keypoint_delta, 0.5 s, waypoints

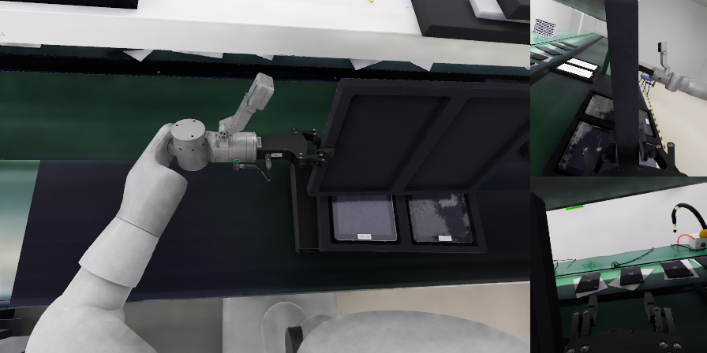R 674 492 238, -9 -10 99, 99 12 10, 57. L 168 486 241, 100 0 5, 4 -37 -93, 24. Camera 753, 10 94 34, 99 -11 0

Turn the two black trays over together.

R542557502473486489480537508 L506498478499513518501483476
